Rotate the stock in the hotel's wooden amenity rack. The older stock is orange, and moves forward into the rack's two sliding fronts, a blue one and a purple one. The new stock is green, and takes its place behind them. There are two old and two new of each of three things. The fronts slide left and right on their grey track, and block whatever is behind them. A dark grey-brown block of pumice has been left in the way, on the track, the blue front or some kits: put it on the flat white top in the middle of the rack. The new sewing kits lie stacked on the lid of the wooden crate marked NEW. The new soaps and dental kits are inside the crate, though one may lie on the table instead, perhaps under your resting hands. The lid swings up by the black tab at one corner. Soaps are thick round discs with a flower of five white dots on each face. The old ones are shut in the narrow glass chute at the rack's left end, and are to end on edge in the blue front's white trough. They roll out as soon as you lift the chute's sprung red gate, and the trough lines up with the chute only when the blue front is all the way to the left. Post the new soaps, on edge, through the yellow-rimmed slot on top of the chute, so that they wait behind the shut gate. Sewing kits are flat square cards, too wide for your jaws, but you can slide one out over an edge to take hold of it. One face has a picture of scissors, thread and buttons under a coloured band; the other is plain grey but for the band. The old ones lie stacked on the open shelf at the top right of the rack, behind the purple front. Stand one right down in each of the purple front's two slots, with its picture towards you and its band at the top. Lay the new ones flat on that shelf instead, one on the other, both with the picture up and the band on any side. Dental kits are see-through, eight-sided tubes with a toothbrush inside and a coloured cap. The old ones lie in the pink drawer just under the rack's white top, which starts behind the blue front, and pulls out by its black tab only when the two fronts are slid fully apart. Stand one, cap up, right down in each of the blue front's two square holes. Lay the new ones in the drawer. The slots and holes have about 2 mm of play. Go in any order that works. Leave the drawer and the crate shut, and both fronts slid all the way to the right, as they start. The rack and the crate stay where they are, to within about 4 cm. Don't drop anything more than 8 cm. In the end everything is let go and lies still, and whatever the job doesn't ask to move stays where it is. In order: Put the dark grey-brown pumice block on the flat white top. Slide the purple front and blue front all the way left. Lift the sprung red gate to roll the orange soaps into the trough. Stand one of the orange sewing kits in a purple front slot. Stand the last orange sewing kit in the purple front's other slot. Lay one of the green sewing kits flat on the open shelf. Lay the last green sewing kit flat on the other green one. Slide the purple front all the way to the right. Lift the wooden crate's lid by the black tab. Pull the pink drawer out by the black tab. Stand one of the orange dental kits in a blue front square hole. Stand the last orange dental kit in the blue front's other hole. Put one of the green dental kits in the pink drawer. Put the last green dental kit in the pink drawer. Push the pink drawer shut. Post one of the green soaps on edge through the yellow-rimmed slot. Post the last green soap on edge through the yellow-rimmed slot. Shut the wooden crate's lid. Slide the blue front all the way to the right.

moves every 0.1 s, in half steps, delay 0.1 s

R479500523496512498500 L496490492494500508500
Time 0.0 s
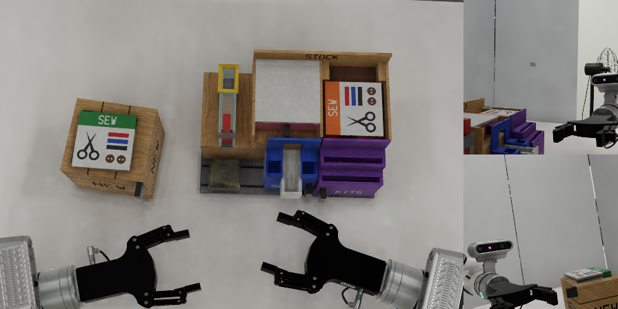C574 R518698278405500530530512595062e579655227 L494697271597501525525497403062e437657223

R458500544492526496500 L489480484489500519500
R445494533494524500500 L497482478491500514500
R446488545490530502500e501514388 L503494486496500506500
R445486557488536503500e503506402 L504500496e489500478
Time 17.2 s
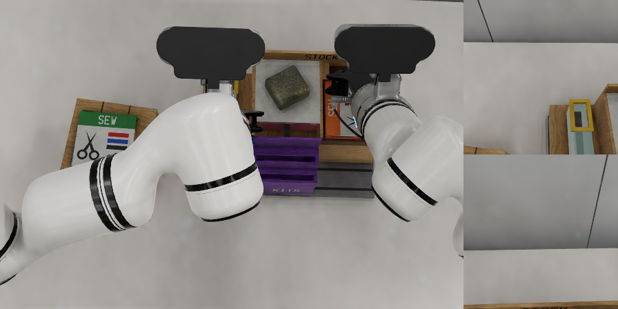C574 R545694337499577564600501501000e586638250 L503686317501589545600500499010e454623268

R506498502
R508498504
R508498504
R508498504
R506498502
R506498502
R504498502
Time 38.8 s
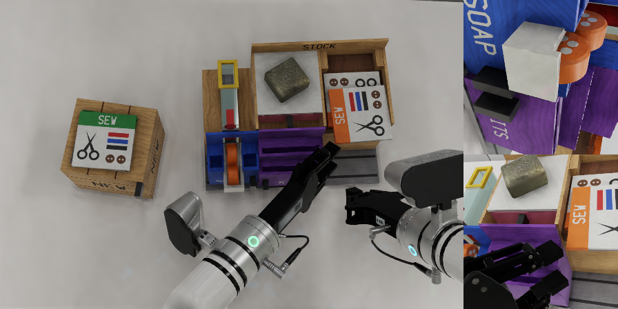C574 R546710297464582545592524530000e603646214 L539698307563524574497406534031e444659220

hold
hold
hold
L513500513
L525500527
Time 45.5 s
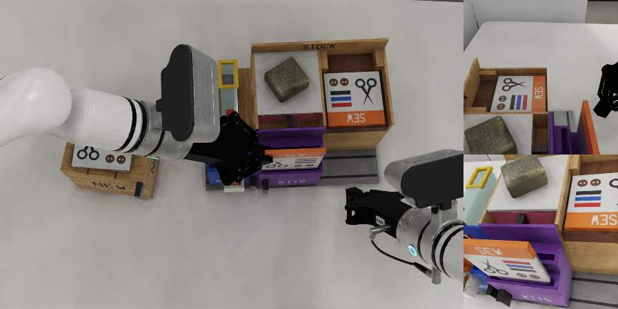C574 R546710297464582545592524530000e603646214 L517692305573568505507500400006e424611266

L502510500
L502512500
L502514498
L500500500
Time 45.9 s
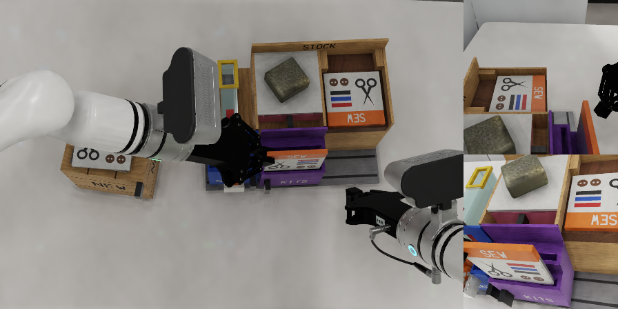C574 R546710297464582545592524530000e603646214 L518693305574567505507500400006e425612266

L500500500500500500495
hold
hold
L500498500
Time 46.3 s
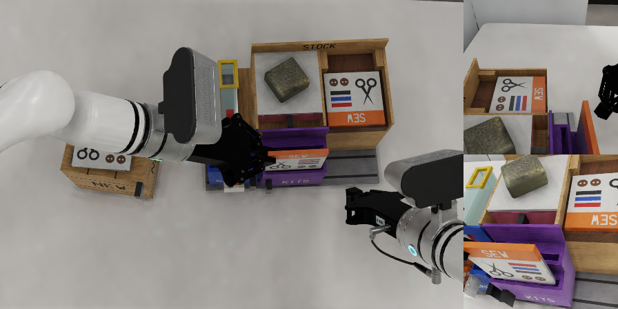C574 R546710297464582545592524530000e603646214 L518693305574567505507500400006e425612266

L500494500
L498490498
L496490498500500502495
L496494502
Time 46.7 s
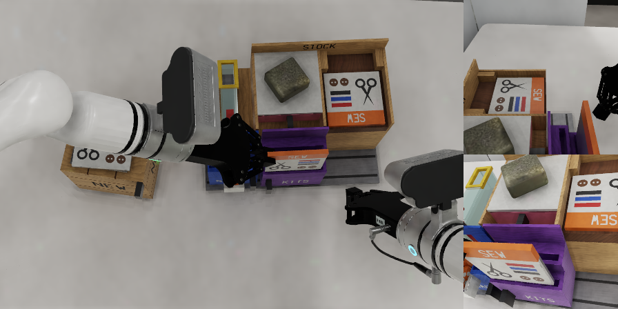C574 R546710297464582545592524530000e603646214 L518692304574567505507500400006e424612266

L498498502
hold
hold
R526488497498494498500
R546478494498488496500
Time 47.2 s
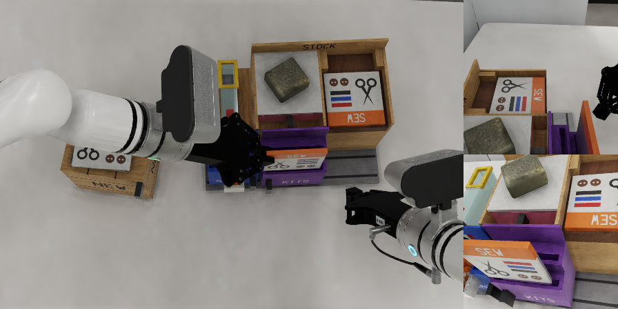C574 R546709297463582545592525531000e604646214 L518692304573568505507500400006e424611266

R558478497500490494500
R534490496
R528490497498496498500
R526488495498494498500
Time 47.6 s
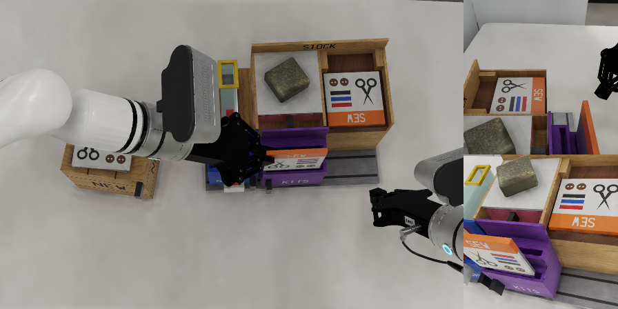C574 R554706296462583542590523536000e610640214 L518692304573568505507500400006e424611266

R530488499
R524492497500496498500
R520494497
R518494499498498498500
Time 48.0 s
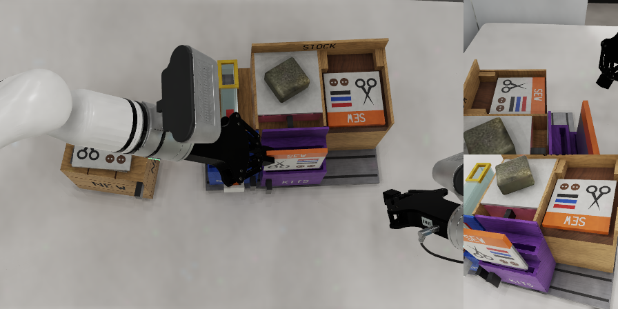C574 R558703295462583540589522539000e614636214 L518692304573568505507500400006e424610266

R516494499498496498500
R516494499
R516494499500498498500
R514496499
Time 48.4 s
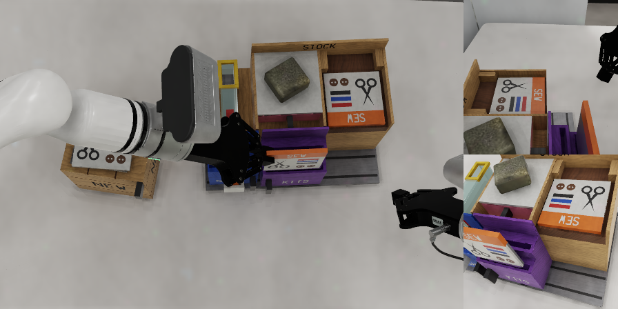C574 R560702295461584539589522541000e615635215 L518692304573568505507500400006e424610266

R508498500
R504500498
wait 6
L504500502
L508502502
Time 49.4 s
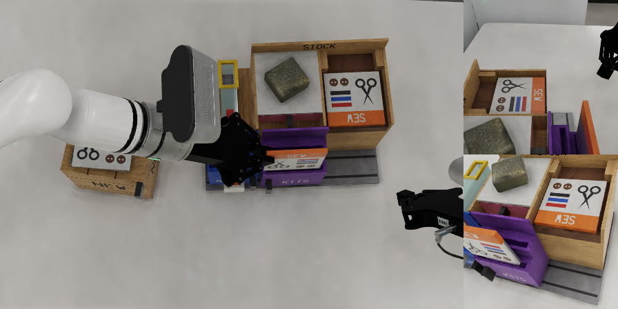C574 R562702294462584539589522541000e616634214 L518692305573568505507500400006e424611266

L506502502
hold
hold
hold
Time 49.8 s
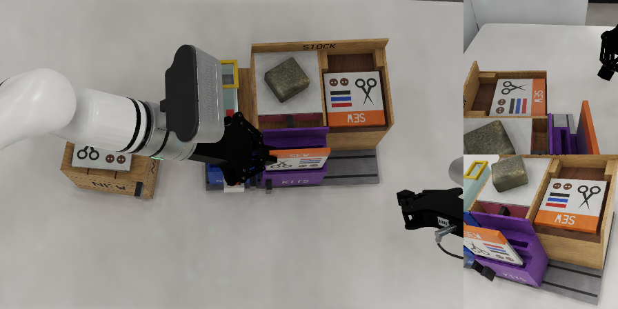C574 R562702294462584539589522541000e616634214 L519692305573568505507500400006e425611266

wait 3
L502504500
L502510500
L500512498
L498514498
L498514498
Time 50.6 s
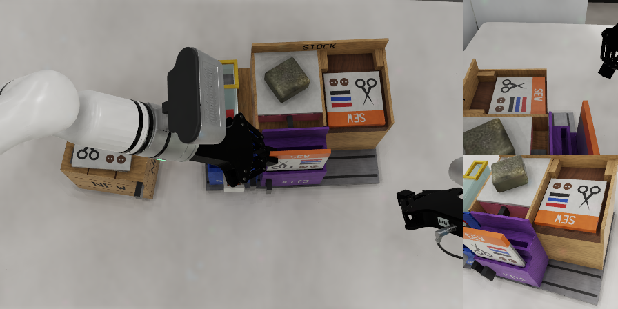C574 R562702294462584539589522541000e616634214 L519694305573568505507500400006e426612266

L500512498
L500512500
L500512500
L500512500
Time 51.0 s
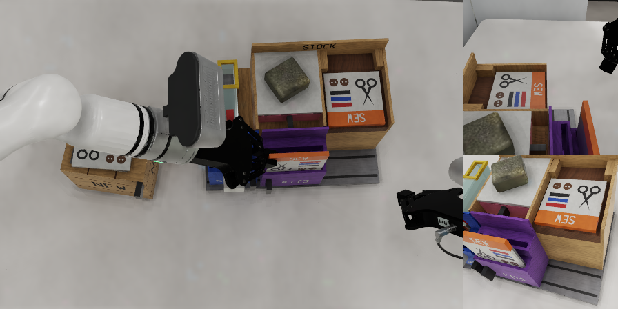C574 R562702294462584539589522541000e616634214 L519697305573568505507500400006e426614266

L500512500
L500514498
L500512498
L500508500
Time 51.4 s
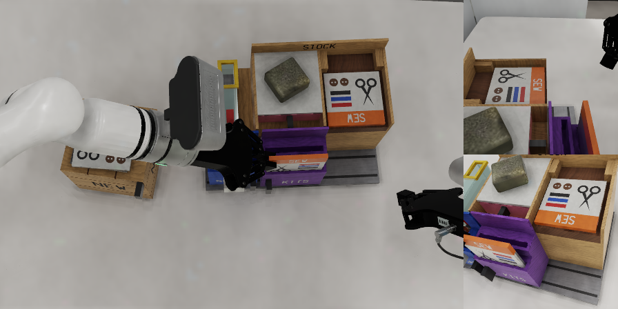C574 R562702294462584539589522541000e616634214 L519699305573568505507500400006e427616266

hold
hold
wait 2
L498500500498500500514
L500500500500500500508
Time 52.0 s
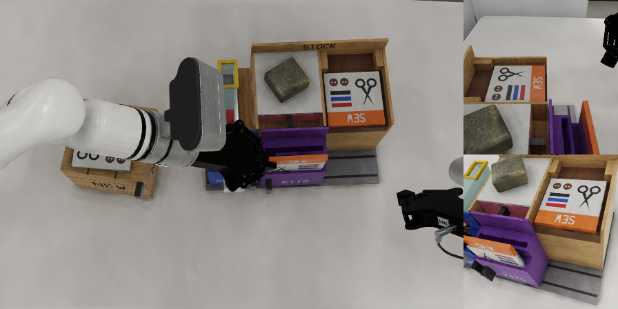C574 R562702294462584539589522541000e616634214 L519699305573568505507500400006e427616266

L500500500500500500506
L500500498
hold
hold
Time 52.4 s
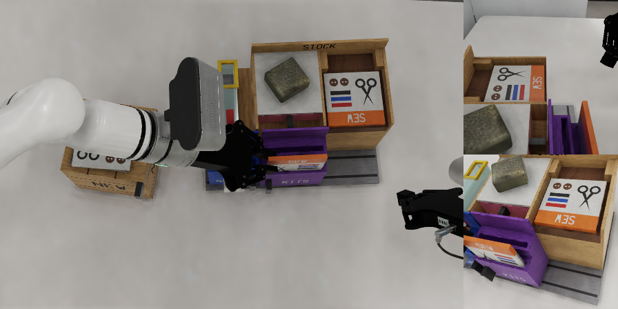C574 R562702294462584539589522541000e616634214 L519699304573568505507500400014e427616266

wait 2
L488484499
L476468499
L464468496502502498500
L457476490504506496500
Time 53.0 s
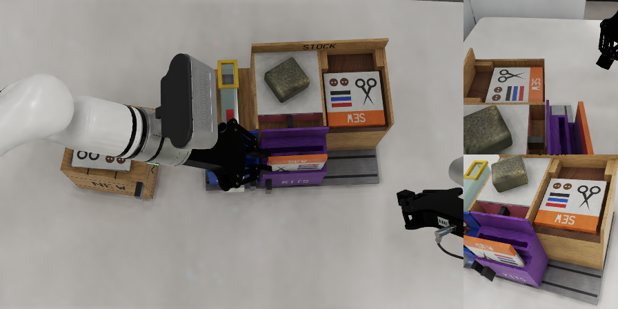C574 R562702294462584539589522541000e615634214 L516696304574568505506500400014e424614265

R473508513504492506500 L471492489
R445516525510486510500 L490498496
R437514521509488512500 L502498498
R437516521509488512500
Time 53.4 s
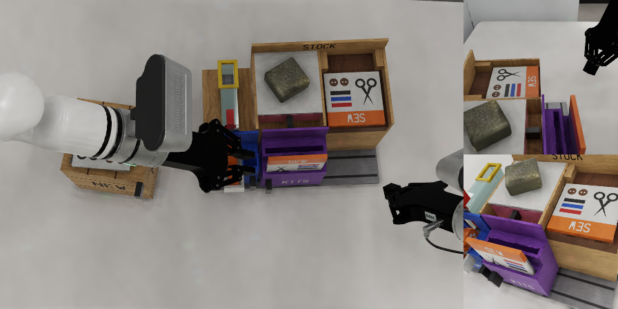C574 R556704297457581540585522547000e613637216 L512694303574567504504501400014e420613263

R439518525508488510500
R439516521506488510500
R463506514504494506500
R476512509
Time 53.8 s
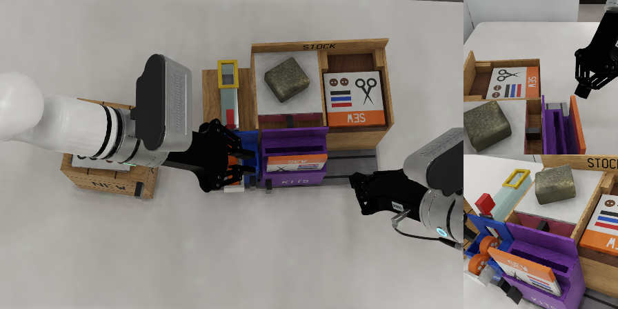C574 R546707302449576540580524555000e609641219 L512694303574567504504501400014e420613263

R478518511
R476520511500498502500
R480516511
R482512507
